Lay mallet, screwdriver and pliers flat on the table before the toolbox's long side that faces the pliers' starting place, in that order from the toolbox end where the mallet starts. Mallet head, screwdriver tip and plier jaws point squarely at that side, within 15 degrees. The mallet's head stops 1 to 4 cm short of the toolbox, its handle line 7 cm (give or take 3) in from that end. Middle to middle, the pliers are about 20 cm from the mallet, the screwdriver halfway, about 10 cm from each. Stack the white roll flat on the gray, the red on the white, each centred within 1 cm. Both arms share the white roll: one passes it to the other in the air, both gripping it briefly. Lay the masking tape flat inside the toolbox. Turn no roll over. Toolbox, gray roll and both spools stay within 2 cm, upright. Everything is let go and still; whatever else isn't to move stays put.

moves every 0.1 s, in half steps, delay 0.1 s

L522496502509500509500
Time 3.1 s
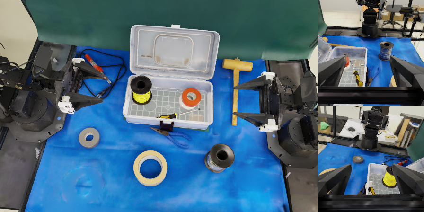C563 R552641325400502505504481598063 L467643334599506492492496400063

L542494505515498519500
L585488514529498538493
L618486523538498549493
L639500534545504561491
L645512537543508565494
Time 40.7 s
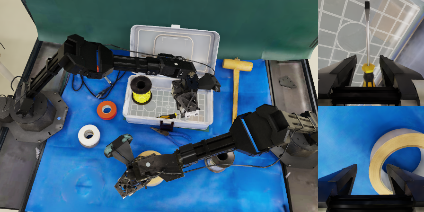C563 R487706286490599509576502565045 L526709347499597476533477408030

R501502508500502500461 L500504500500500502470
R500500502500500500475 L500502500500500500484
R500502500500500500487
R500502500500500500487
R500500500500500500487
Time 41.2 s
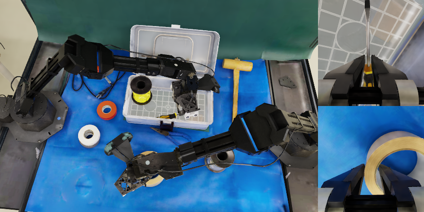C563 R487706287490599509576501565020 L525710346499597476532477408004

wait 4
R500476500 L501480512
R500452500 L504460524500502500497
R502404500 L504412528
R498358498500504504490 L506370532500496498497
R527340510498506506490 L484342527502480496497
R556336522497508510490 L465324519502466494497
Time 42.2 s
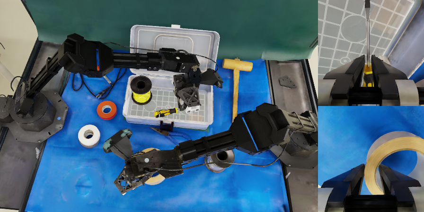C563 R491693288495599511577497563020 L524696349496597475534478409004

R596382545497510510490 L416368506502452494497
R623432563498512506490 L371426497502444496497
R625466589498514506490 L350468483502440496497
R618478604498516504490 L347480467500442496497
R591482626500516504490 L352490445500444498497
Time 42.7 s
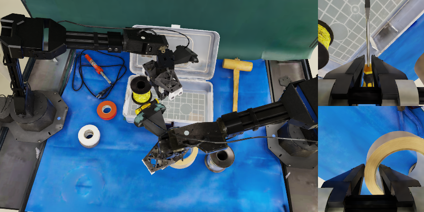C563 R515680302493599511582499557020 L499680346508597478567478429004

R572486639500516504490 L358494428500448500497
R539488652500514504490 L373496409500458500497
R516488657500512504490 L383500406500466500497
R491502653500512502490 L410504422500476500497
R479516646498512502490 L433504441500484500497
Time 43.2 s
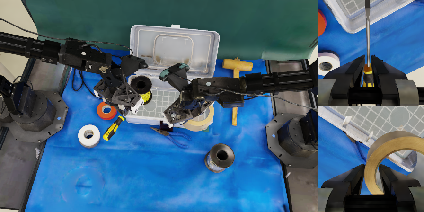C563 R524679336493599512588500548020 L473678327516597482586477454004

R475568600498510502490 L464506471500492502497
R478610560500508502490 L483506491
R485612519 L494508500
R492596501 L496506504
R496566498 L496506504
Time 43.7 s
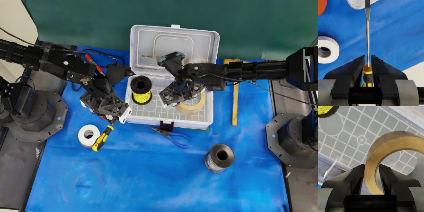C563 R520696350493599512590501543020 L468678323517597482587476456004

R498552498 L498506502
R498532498 L498504502
R498516496
R498506496
R500506496
